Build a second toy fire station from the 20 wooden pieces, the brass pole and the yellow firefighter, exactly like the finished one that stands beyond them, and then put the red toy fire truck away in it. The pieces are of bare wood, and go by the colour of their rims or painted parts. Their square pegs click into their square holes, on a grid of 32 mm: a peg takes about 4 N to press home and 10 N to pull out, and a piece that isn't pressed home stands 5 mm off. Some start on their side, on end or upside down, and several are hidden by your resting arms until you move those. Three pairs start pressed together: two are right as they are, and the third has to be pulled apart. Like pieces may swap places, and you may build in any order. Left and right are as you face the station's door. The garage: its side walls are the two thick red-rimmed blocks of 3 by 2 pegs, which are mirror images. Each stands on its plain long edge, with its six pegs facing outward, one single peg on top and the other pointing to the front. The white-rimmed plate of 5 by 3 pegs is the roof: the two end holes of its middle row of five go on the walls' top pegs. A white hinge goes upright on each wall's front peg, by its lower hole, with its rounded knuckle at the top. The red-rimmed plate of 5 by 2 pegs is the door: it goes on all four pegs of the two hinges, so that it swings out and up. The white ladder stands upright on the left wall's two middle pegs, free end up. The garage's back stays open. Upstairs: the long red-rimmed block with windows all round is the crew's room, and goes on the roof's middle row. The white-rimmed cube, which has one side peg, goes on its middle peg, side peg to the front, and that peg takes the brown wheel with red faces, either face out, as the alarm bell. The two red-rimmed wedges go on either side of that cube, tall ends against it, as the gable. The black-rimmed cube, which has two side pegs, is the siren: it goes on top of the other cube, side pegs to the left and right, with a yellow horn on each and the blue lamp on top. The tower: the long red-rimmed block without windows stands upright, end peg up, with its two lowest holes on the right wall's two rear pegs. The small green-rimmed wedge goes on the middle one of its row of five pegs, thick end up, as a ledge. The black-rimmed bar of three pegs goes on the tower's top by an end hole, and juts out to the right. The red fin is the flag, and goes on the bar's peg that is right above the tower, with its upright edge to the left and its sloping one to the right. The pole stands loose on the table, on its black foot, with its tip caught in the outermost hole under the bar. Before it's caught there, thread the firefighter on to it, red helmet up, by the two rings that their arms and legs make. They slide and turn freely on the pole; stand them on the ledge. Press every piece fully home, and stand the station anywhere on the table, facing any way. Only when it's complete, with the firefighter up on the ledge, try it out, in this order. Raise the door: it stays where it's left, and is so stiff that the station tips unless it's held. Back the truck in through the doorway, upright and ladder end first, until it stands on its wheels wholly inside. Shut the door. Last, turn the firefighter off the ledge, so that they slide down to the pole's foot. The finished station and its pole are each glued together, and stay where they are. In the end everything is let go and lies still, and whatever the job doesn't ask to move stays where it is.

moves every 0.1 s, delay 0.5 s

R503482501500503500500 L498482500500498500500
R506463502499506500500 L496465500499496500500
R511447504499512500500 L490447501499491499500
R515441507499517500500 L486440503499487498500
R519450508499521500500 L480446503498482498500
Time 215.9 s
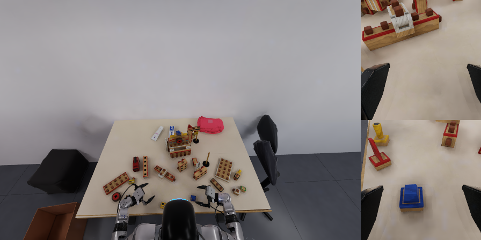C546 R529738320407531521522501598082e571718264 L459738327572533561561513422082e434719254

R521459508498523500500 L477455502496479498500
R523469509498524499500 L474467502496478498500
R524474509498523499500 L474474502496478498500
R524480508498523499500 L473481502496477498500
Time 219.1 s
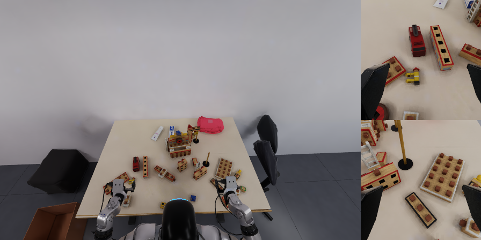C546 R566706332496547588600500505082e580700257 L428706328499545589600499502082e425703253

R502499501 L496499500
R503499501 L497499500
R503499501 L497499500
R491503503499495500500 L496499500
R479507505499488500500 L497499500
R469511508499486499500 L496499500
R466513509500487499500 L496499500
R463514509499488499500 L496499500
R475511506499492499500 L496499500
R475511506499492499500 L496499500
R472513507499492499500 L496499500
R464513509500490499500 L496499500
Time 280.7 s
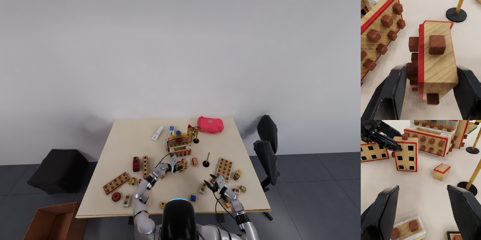C546 R546719339436526572575501566050e580701261 L505732368570551550558501418043e452703308

L501494500
L501494501
L500495502
L500495502
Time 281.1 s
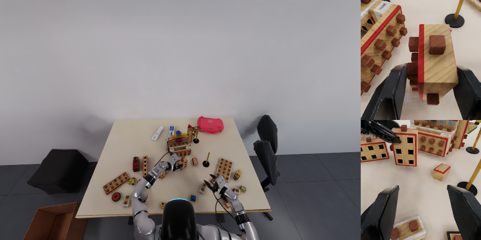C546 R546719339436526572575501566050e580701261 L505727368570551550558501418043e451700309

L500495501
L501494501
L501494501
L501495501
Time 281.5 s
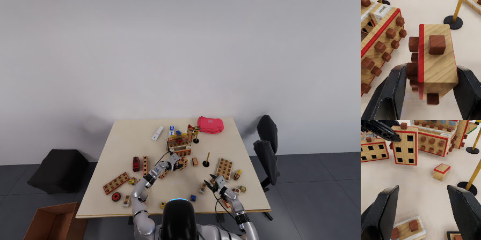C546 R546719339436526572575501566050e580701261 L505726368570551550558501418043e451700309

L501494501
L501494501
L501494501
L500495502
L500495502
L500495501
L501495501
L501490500504505502490
L501484499507510506490
L500485496511515510490
L498490494512516512490
L497495492512517512490
L499496492513517512490
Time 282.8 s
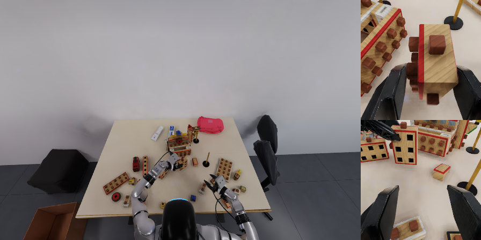C546 R546719339436526572575501566050e580701261 L505725368570551550558501418043e451699309

L498498491513517512490
L499498490513517513490
L498499490513517513490
L498501490513517512490
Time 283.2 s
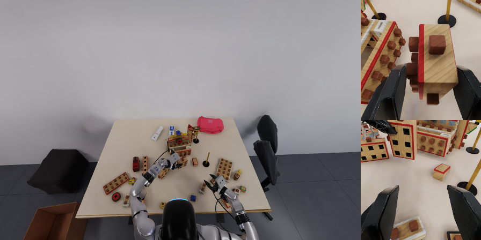C546 R546719339436526572575501566050e580701261 L505721367572552545545514412043e450695309

L497502490513517512490
L498502490513517512490
L498501490513517512490
L498502489513517512490
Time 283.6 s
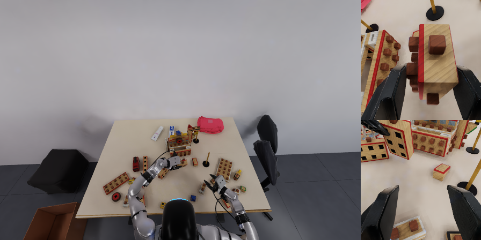C546 R546719339436526572575501566050e580701261 L505720363573558537520534408043e448692309

L497502489513516512490
L497503489513516512490
L496503490513516512490
L497503490513517512490
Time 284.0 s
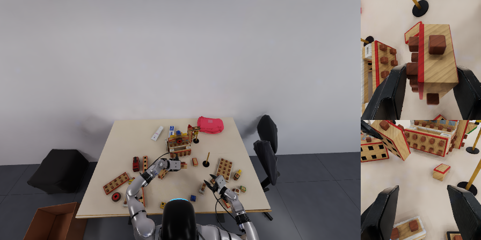C546 R546719339436526572575501566050e580701261 L504721359571563531495548412043e446691308

L496503490513517513490
L497503490513517513490
L496503490513516512490
L496503490512516512490
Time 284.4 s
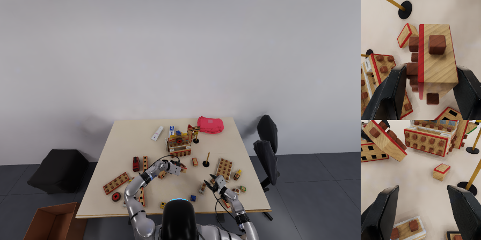C546 R546719339436526572575501566050e580701261 L504722355567569526471558424043e445689308

L496504489512516512490
L496503490513516512490e497500498
L496504490513516512490
L497502491513516511490
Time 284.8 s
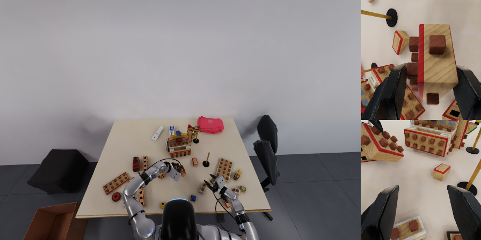C546 R546719339436526572575501566050e580701261 L503723351562575523448562441043e444687307

L496501492513516511490
L496503492513516512490
L496504491513515512490
L496505491512515512490
